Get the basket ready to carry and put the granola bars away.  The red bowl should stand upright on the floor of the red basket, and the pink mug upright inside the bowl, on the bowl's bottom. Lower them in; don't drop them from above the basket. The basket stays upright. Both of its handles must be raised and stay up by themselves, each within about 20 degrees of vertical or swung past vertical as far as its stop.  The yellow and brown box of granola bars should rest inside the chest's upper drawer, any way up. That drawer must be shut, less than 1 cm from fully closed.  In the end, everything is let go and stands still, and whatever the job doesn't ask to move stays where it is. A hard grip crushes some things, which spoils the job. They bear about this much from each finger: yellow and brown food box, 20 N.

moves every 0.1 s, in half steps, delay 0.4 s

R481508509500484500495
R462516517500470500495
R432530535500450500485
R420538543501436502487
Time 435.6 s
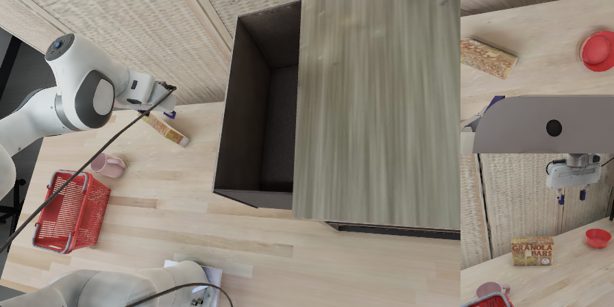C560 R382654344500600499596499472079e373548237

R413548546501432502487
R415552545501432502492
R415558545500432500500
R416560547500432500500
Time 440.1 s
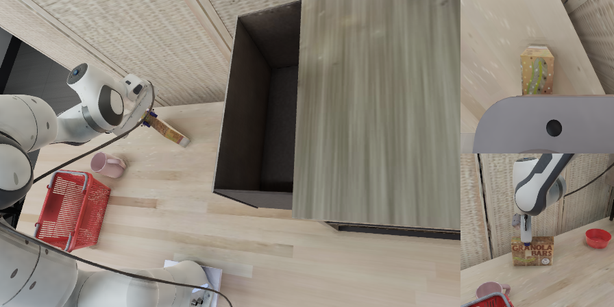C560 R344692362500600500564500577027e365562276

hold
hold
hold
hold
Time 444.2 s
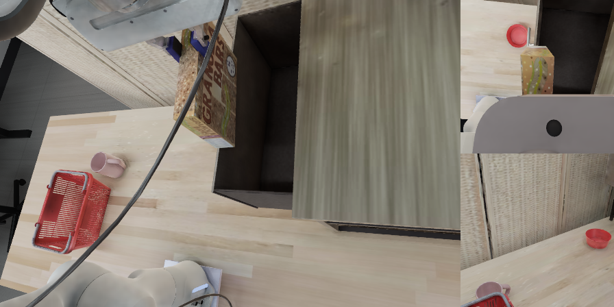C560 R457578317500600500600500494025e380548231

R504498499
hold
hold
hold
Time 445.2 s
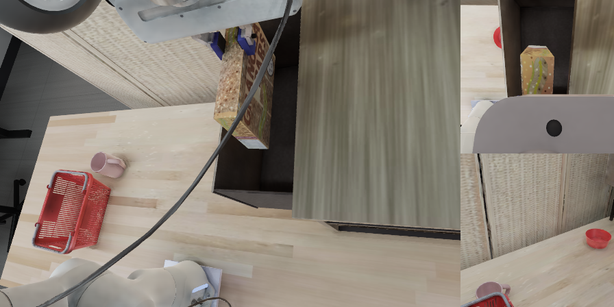C560 R469585316500600500599500487025e384549236

R502566499502462499500
R503544497500454500500
R506516498500446500500
R507506499500442500500
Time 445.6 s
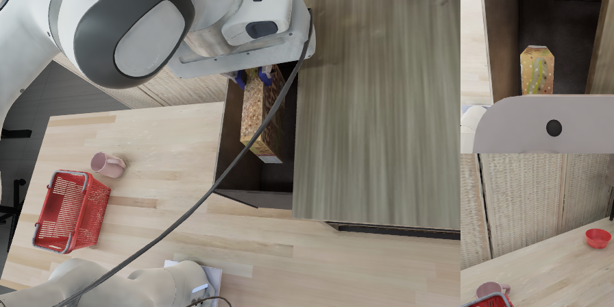C560 R469603316500600500600500494025e383548233

R508504501502442499500
R507504499500442500500
R509504498500442500500
R509504498500442500500
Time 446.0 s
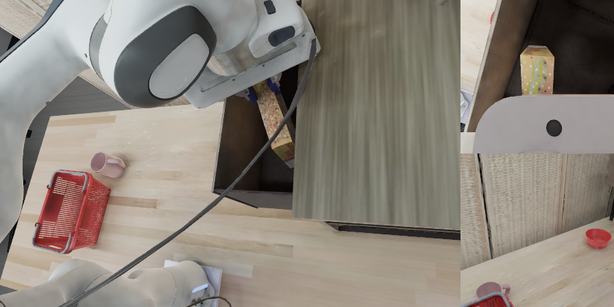C560 R469611315500600500595500530025e383548233

R507502499500442500500
R507504499500442500500
R507508499500442500500
R507512499500442500500
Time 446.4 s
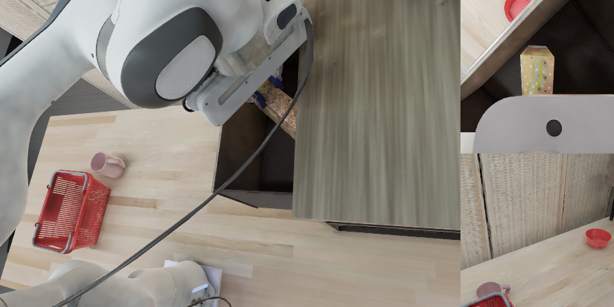C560 R471612315500600500570500572025e384549234

R504532502502448499500
R501552502502454499500
R500568500500476500500
R502566499
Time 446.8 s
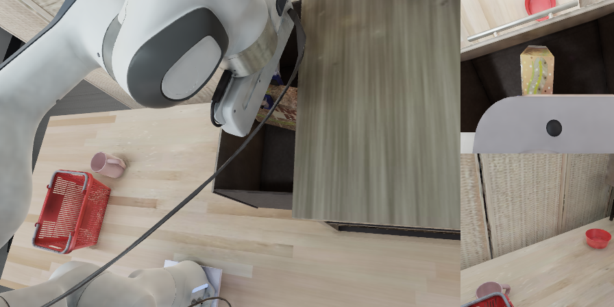C560 R473613315500600500538500593025e384549235

R501550502
R500538503
R500516500
R500508500
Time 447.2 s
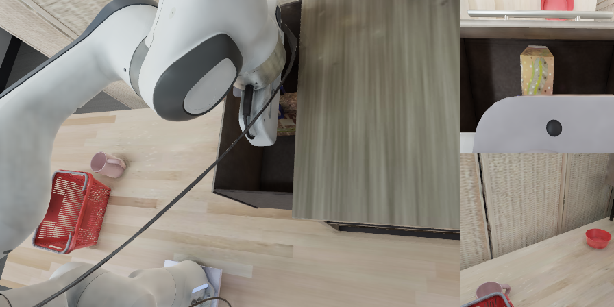C560 R473623315500600500513500599025e385549236

R500506500500500500527
R500506500500500500527
R500504500500500500517
hold
